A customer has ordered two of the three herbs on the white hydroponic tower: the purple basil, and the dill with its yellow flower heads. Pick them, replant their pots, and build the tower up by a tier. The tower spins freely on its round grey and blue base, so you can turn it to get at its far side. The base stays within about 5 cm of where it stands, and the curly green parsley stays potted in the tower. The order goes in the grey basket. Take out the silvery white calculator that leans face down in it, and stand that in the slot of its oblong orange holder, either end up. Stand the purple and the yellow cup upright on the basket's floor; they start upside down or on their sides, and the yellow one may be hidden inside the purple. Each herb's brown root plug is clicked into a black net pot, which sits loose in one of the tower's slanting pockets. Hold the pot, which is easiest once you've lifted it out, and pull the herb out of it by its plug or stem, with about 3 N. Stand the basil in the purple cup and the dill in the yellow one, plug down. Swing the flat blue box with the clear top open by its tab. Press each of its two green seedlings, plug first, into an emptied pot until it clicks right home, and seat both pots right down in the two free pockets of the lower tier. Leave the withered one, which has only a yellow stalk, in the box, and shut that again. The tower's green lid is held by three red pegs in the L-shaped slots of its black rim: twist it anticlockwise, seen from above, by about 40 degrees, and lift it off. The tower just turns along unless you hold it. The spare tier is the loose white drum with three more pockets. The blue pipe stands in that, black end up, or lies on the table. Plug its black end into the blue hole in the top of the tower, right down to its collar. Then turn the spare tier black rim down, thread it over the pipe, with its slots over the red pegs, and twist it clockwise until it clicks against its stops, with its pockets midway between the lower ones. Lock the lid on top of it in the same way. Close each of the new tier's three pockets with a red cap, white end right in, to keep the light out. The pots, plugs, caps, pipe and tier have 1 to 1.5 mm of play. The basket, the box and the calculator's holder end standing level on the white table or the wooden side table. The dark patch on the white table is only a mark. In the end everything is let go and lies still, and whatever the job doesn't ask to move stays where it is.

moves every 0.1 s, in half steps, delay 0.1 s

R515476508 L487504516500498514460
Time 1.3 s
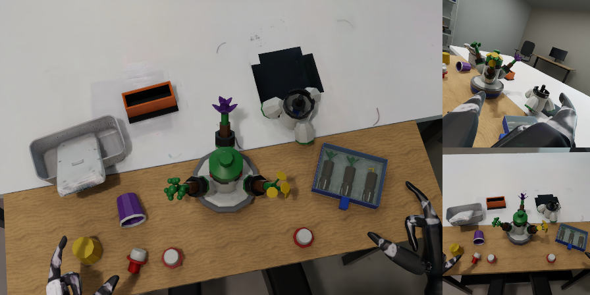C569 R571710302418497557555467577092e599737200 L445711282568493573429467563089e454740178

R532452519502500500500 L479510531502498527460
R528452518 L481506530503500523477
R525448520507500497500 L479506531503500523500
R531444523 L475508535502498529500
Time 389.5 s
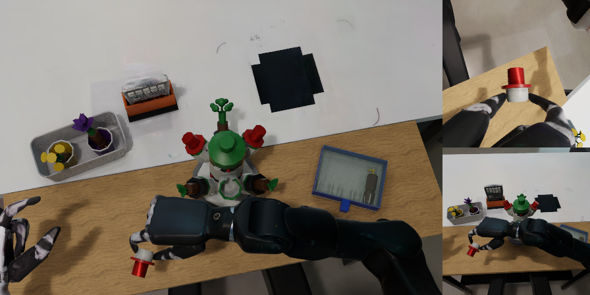C569 R468706286443576469418449526029e570708287 L432688296586498551456446572045e405715194

R529440539479500505490 L527480506515506524500
R526446544479502505490 L527480506513506522500e508516527
R523450550481502505490 L525482508513506522500e512518528
R525450552479500505490 L523480507517504521500
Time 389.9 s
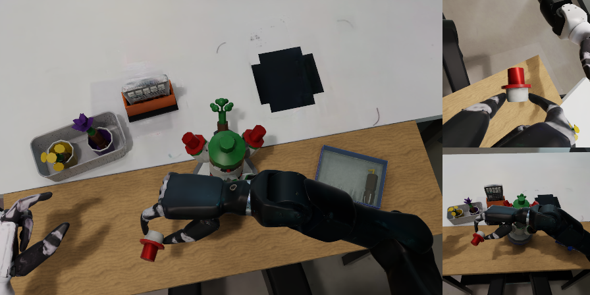C569 R473695292440567456420450533029e572704289 L437685297587508548469433567045e406716198

R522452556479502503490 L523480507515504520500
R519460563481502503490 L525482506515506520500
R516464567481500503490 L527484506515506524500
R514470567483502504490 L523486505513506522500e507510531
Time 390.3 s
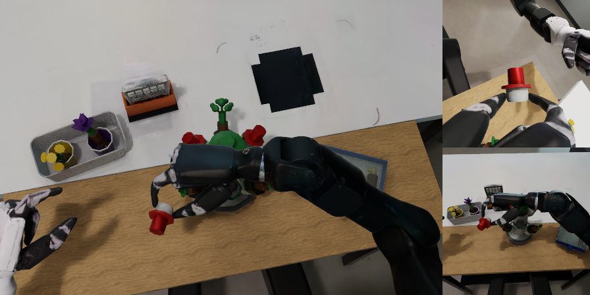C569 R478687302439558446421454540029e573700292 L441681298587515547481422560045e406717203

R510478572487502504490e480476511 L525486506515506522500e509512532
R505488576487500504490 L525482508517504523500
R502492569487502504490 L523484507515504520500
R495492534494500501490 L527484508517506525500
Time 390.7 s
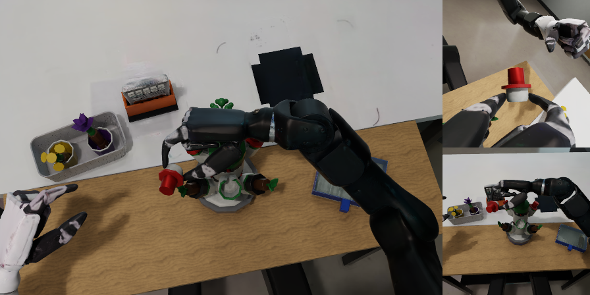C569 R480685317437551441422457546029e570695294 L447678299585525547498414551045e407717210

R495492509 L533486509520506531500
R494492499 L539486510521508535500
R496496499 L539486508521508533500
R498496500 L537486510521508533500
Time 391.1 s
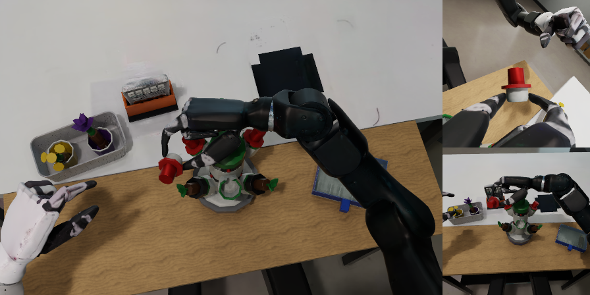C569 R480684318437551441422457545029e569694294 L453677300580536548517410539045e404712215

R498496498 L537488510521508535500
R496498497 L535494509520506539500
R498498500e490508497 L533496507520506541500
Re490508497 L535492507521508537500e475430535
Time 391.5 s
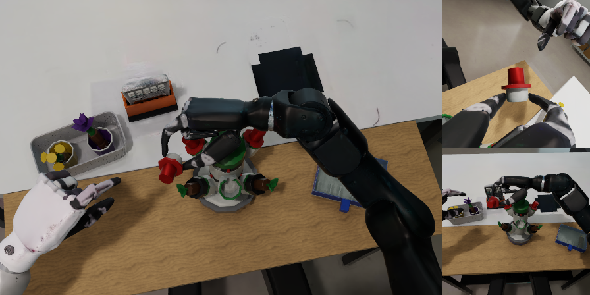C569 R480684318437551441422456545029e568694294 L460676302573547551540412525045e397699221

R496500497 L535492507521508537500
R496506497 L537494510521506535500
R498506500 L535498509520506529500
R498504500 L525498508512504518500e495464523
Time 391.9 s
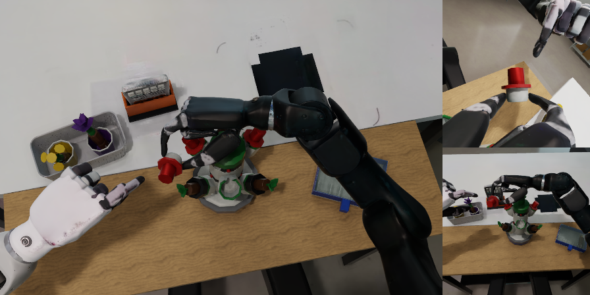C569 R480683317437550441422456545029e568694294 L466676304562556555560421511045e395691226

R498504502 L519502509507504509500e495466519
R498504502 L512506512505500509500
L512508512503500507500
L510508512
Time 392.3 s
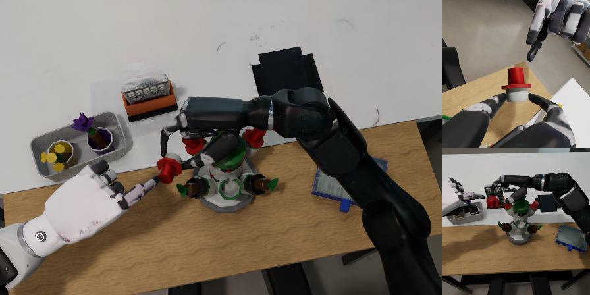C569 R480683317437550441422456545029e567694294 L470676305561556556565424506045e394686230

L511510510501500504500e496472514
L511510510e494464513
L509508509503500507500
L505502509
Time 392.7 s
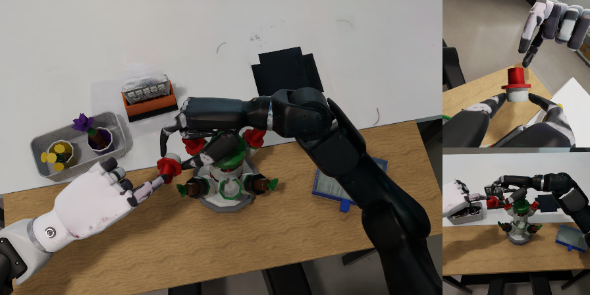C569 R479684318437550441422456545029e567695294 L472678307560557556566425505045e394684232

Re495508495 L501502504
Re495508495 Le496484501
Le496484501
R498502498
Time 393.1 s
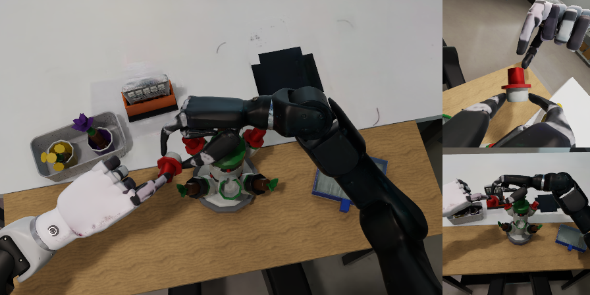C569 R480683318437551441422456545029e566695294 L473679307560557556566425505045e394683233

L497498504
L497500504
hold
hold
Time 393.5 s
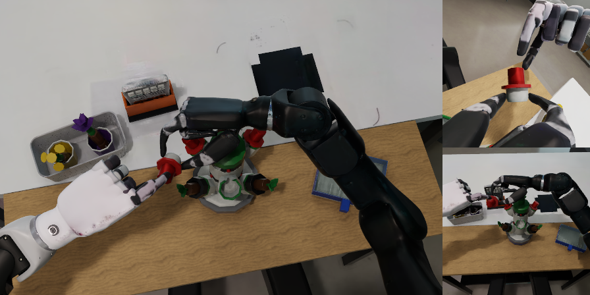C569 R479684317437551441422456545029e566695294 L473679307560557556567426505045e394682234

hold
L505508507
L508512511
L512514512
L514514512e504490515
L511510508e500482512
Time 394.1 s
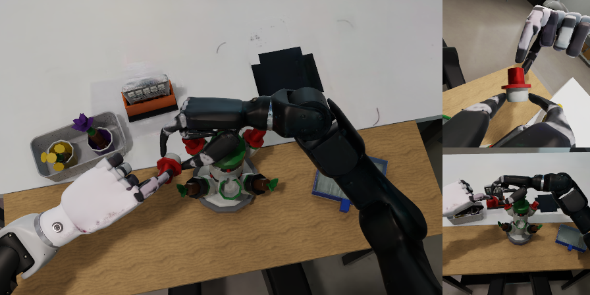C569 R479684317437551441422456545029e566695294 L475681309560557556566425506045e395682235

L509508507
L507504509
L509508509502498500500
L511508508
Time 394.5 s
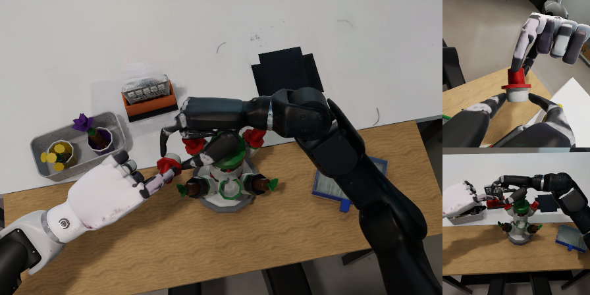C569 R480684318437551441422456545029e566695294 L475682311559557557567426505045e395681237

L508506503e501488508
L504504501e499484506
L502500500500500502460
L500496500500500500460
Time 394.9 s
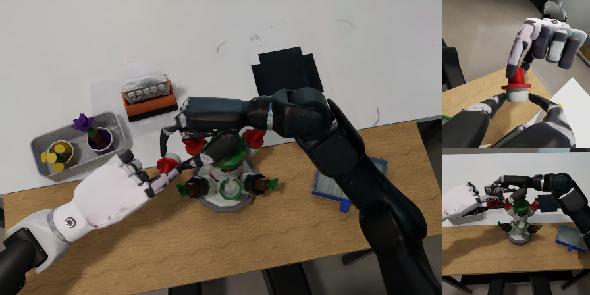C569 R479684317437551441422456545030e566695294 L477683311559557557566425505022e396680238

L500500500500500500482
L500500500500500500482
L500502500500500500482
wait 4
R500500500500500500524
R500500500500500500524
R500500500500500500520
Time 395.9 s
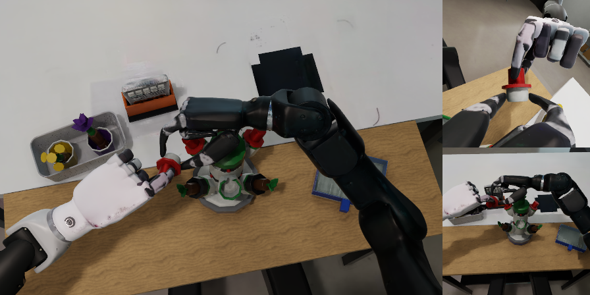C569 R479684317437551441422456545043e566695294 L477683311559557557566425505022e396680238

R500500500500500500505
hold
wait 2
R520486515
R540472532500502502500
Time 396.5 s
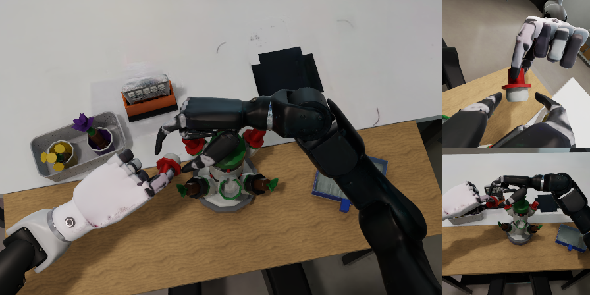C569 R480684317438550440422457545044e568695294 L477683311559557557566425505021e396680238

R560466535499510506500
R571466529499514508500
R568476518497512506500 Le497480504
R575492515495516507500 Le497476504
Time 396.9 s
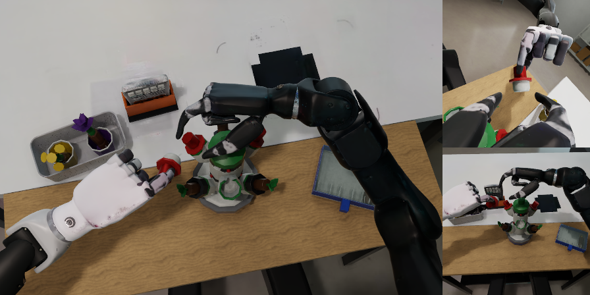C569 R491677322432546443427454550044e575695294 L477683311560557557566425505021e396679239

R578494505495520509500 L498496502
R587498503494522511500 L498494502
R564506503495516507500 L498494502
R564510501493516507500 L510490498492496503490
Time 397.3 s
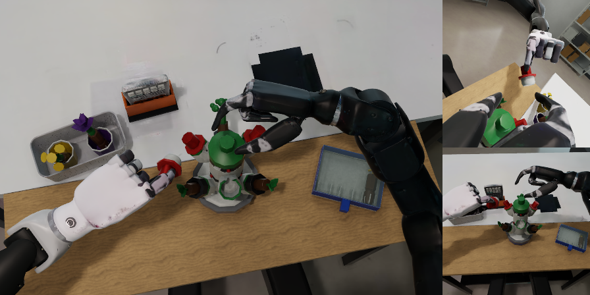C569 R505674323422539451437451560044e588702289 L477683311559558556567426507021e395676239

R571506498492518511500 L521482495483494506490
R581508496494522513500 L530476488483494508490
R564514501493518507500 L524478491489496504490
R563518497493516507500 L524488489489496504490
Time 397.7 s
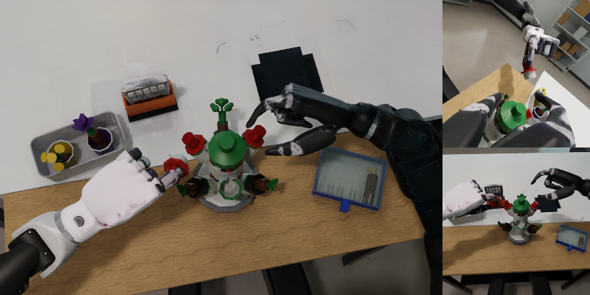C569 R517674323415531458448449568044e596707283 L481681310555565552568429516021e395673240

R571512498493518509500 L526498490485494506490e504476515
R583512498492522511500 L532498487481494507490e507476519
R563516499493516507500 L526496490487498506490
R561522495493516507500 L526498490489498504490
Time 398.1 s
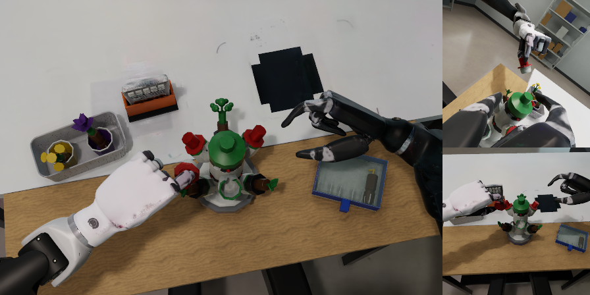C569 R529675322409524467459448575044e604712275 L485681308550573547570434528021e396670243

R567518496492518511500 L530506490483496506490
R579522496490522511500 L536508487481496507490
R559522497491516507500 L530504488487498504490
R559524495493516507500 L530508488487498504490
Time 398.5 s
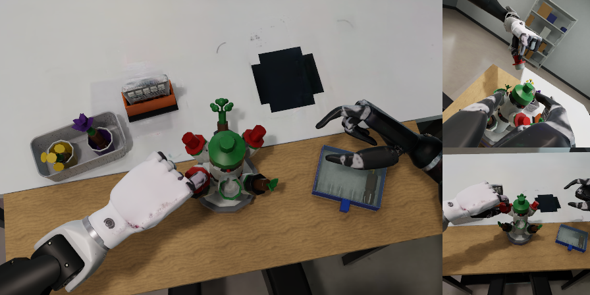C569 R541677322404516477472449581044e611717266 L490683307546579541571440537021e398669247

R565522495492518511500 L532518489483494506490
R578526495492520511500 L536520487481496507490e525518536
R555526494493514507500 L532512487487500504490e522522530
R557528494493514507500 L530514490488498500490
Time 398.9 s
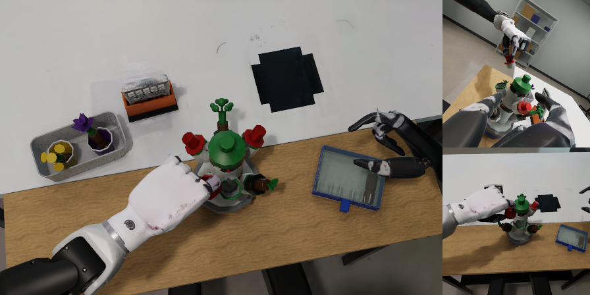C569 R554680321401507488486451586044e616721255 L495687305540585533571448547021e403674253

R564526493492516511500e525514441 L527530492485496504490
R574528495492520513500 L530536490483496504490
R557530496493516507500 L528528488484498496490
R547526497493514505500 L524528491487500494490
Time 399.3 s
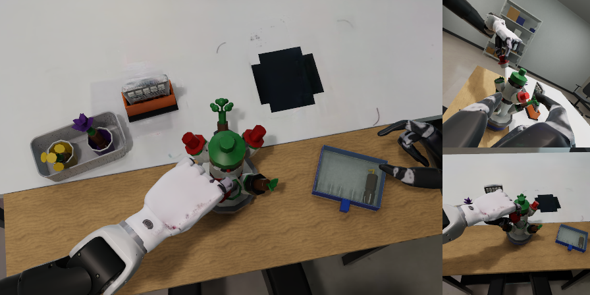C569 R565683320400501497497453588044e619723247 L498692304537589527572455553021e409685256

R543522496495512507500 L512526500492500499490e528556502
R541520498497510508500 L508522503e526554500
R533518499495508505500 L510520501494500497490
R524514500495508505500 L506518499494498497490
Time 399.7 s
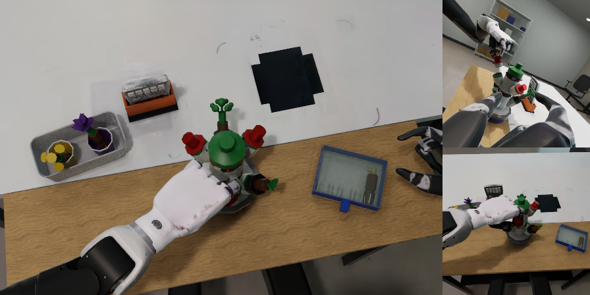C569 R572686320400497504505455589044e620725241 L500695304537590524571456555021e414696257

R520510499497506504500 L504514501e523538497
R518510499497504504500 L504512501e527542498
R516508498499504504500 L508512499496502499490
R516508498499504504500 L504512499
